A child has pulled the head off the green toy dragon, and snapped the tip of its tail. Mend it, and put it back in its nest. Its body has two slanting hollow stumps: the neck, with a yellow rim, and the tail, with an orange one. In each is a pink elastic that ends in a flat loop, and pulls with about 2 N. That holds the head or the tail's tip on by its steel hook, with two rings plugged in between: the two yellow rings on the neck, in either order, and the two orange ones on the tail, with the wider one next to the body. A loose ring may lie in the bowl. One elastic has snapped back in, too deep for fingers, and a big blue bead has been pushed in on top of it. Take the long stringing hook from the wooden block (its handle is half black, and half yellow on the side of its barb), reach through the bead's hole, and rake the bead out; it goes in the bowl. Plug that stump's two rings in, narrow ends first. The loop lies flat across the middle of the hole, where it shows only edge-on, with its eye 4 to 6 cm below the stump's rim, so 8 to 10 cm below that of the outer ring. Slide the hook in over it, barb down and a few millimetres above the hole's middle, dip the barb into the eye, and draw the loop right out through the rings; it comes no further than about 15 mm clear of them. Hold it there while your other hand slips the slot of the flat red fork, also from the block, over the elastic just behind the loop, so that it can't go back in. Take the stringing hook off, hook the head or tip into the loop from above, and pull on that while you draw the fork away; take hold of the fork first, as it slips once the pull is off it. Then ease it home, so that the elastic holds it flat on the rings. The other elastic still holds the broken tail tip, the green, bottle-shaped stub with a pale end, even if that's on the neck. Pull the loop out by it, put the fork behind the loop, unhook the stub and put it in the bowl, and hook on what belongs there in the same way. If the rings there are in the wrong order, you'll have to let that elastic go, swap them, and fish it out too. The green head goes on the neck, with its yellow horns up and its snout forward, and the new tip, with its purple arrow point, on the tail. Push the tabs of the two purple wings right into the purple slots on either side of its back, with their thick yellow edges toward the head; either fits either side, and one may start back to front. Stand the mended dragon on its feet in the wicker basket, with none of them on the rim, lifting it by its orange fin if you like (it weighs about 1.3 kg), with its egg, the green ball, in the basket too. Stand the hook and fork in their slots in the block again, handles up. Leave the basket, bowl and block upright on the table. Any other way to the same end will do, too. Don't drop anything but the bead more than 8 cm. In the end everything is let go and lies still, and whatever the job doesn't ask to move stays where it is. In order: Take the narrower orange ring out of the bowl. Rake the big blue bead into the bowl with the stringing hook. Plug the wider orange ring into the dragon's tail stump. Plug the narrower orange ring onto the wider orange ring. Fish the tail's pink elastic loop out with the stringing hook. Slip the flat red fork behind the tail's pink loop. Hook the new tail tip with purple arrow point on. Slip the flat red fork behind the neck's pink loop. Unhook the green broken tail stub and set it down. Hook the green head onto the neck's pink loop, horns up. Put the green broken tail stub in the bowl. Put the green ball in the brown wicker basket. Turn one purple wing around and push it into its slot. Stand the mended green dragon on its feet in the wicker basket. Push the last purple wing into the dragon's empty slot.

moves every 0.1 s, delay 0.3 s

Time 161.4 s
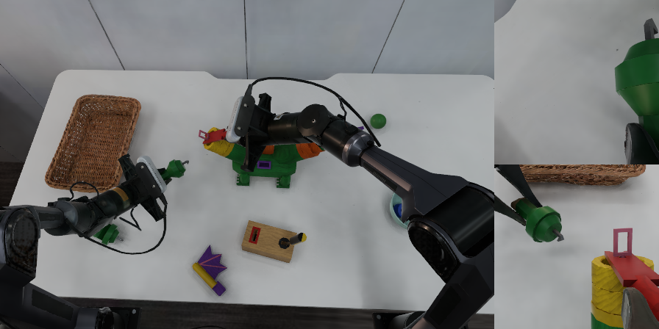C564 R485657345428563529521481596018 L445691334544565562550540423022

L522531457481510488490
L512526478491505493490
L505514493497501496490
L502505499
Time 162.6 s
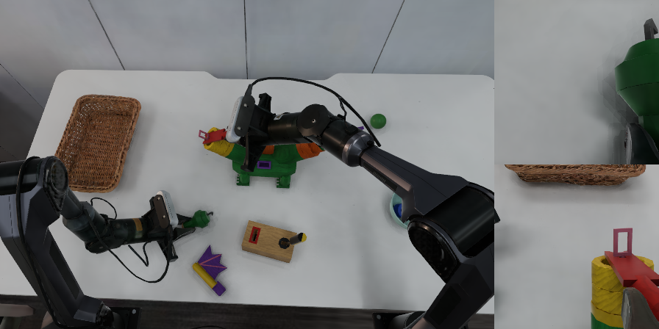C564 R485657345428563529521481596018 L457710311568568527539497408022

L500500500500500500513
hold
hold
hold
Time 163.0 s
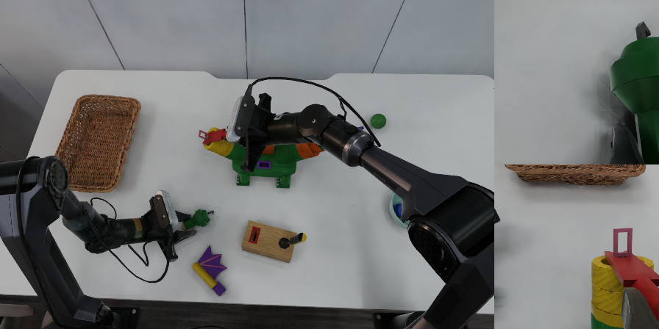C564 R485657345428563529521481596018 L457710311568568527539497408037

hold
hold
hold
hold
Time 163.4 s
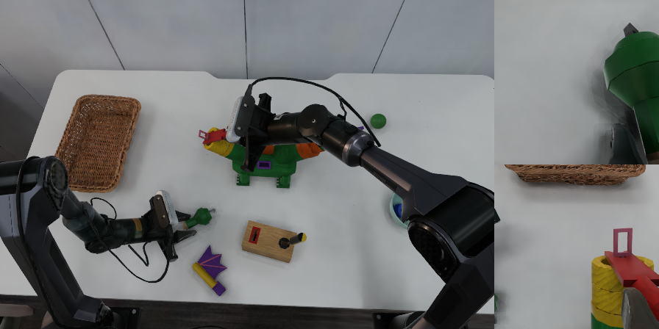C564 R485657345428563529521481596018 L457710311568568527539497408038

L490491495
L481481490
L472475492503501506500
L468476491504503512500
L465480504510502523500
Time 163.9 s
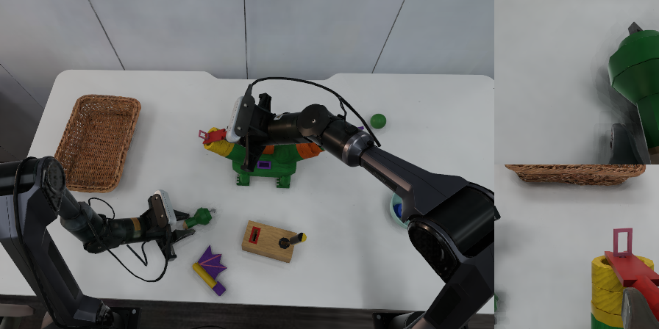C564 R485657345428563529521481596018 L455709312568567528540498408038

L463484517514501531500
L457478528517495535524
L453471534518490536524
L446459537518482533511
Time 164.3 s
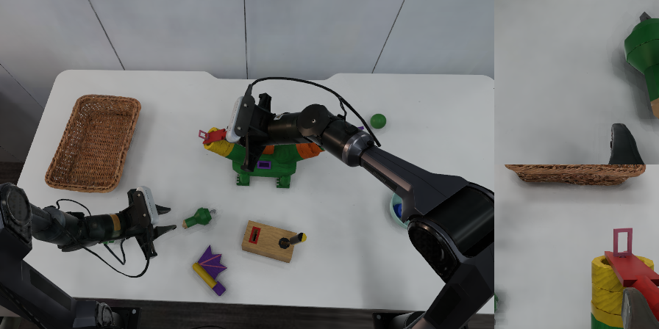C564 R485657345428563529521481596018 L445700313558574534537514408038

L442451537518477530500
L438445528515469524500
L436443521513464518500
L437448508509459510500
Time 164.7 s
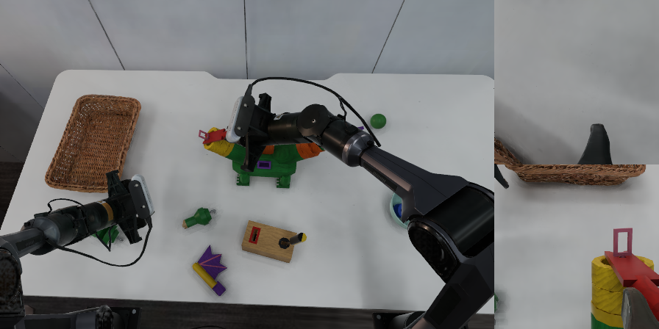C564 R485657345428563529521481596018 L430690324523581555533546418061

L439453499506457504500
L446466487501456498500
L452476479499456493500
L461488474497457489500
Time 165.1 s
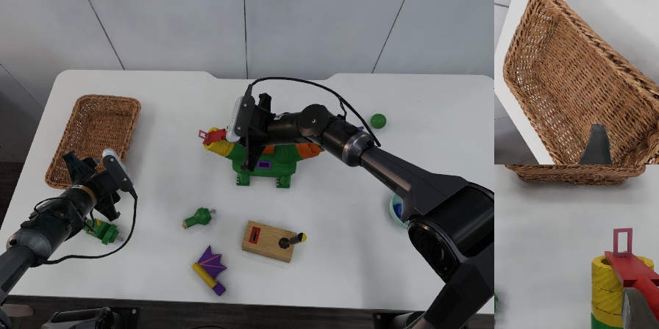C564 R485657345428563529521481596018 L410673331483572567550565442061

L468495471496457485500
L475503470494457482500
L481510469492458481500
L489517470491460479500
